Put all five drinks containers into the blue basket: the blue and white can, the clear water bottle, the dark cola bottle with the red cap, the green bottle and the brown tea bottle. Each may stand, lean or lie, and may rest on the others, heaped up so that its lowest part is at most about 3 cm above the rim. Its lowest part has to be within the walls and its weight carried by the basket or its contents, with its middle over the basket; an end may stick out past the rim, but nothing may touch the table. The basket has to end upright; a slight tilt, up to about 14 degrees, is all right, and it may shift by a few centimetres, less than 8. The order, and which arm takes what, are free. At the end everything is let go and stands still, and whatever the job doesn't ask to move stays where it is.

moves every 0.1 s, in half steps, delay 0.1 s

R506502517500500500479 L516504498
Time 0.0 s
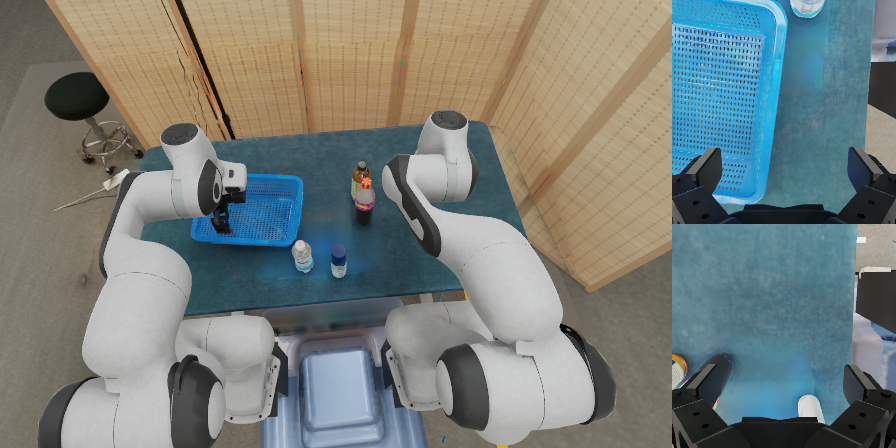C561 R554719383498600498505499400085e562633266 L430716376501600502509502400085e438634256

R511504533500500498479 L535510495
R521508558500500498482 L561516492498500502500
R531514579498500498492 L586524488
R539518594 L600532483496498500500
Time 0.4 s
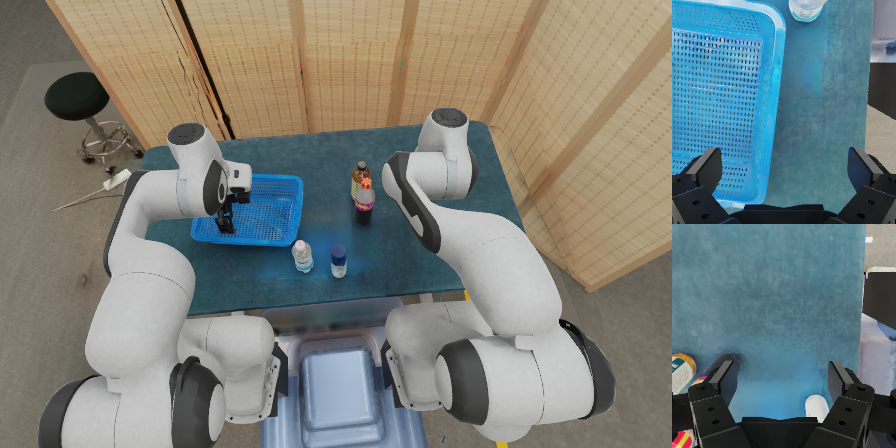C561 R555719387498600501504501400064e562632269 L434717376500600502507502400085e439634256

R543522602496498496500 L602536482
R544524605496498496500 L600536481
R542524604497498494500 L598538483498496500500
R542526604494498495500 L596538483
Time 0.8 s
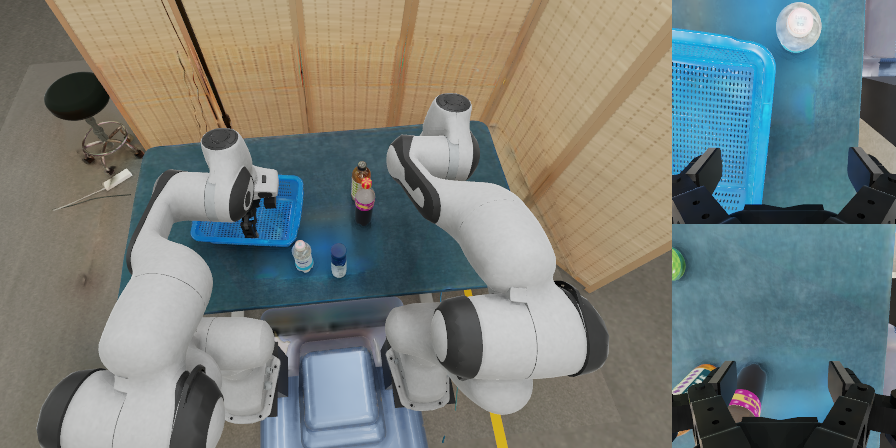C561 R559721400498600502503502400064e562628282 L448720374499600501507501400085e438634255

R542526604494496495500 L596540485
R542526604496496498500 L598544485
R544528605496496498500 L598546487
R542528604 L596548487496496498500
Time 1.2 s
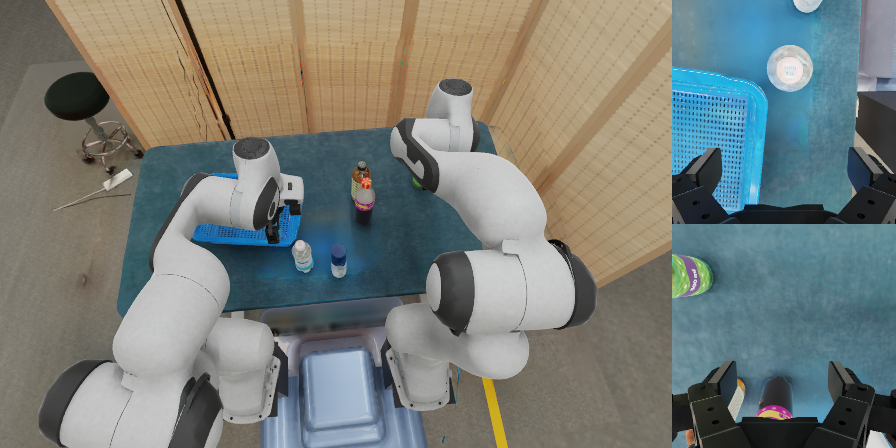C561 R564723413499600502503502400064e561626297 L462724372498600501507501400085e438634256

R542530604 L596548487496496498500
R540532604 L596548487496496498500
R538534604 L598548487496496498500
R538536604 L598548487496496496500
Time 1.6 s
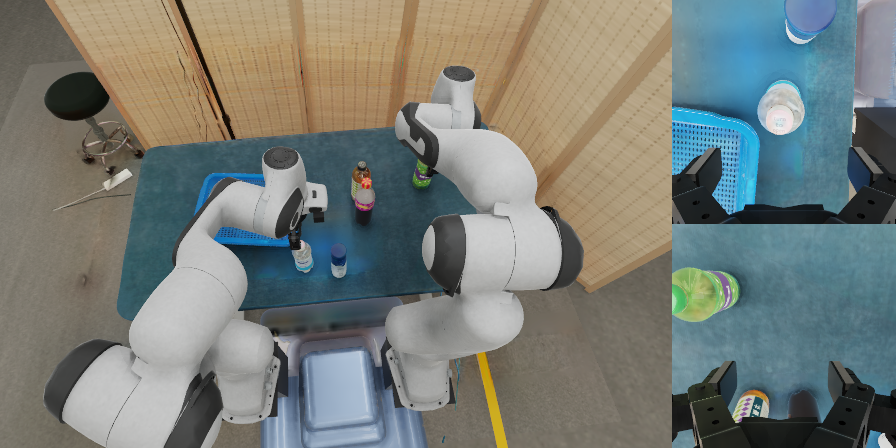C561 R569726427500600501504501400064e562627311 L475730370498600501507501400085e439632260

R536538604 L597548489496496496500
R527530579 L573536493496496498500
R523532573 L567536494496496498500
R518530568 L565534496496496498500
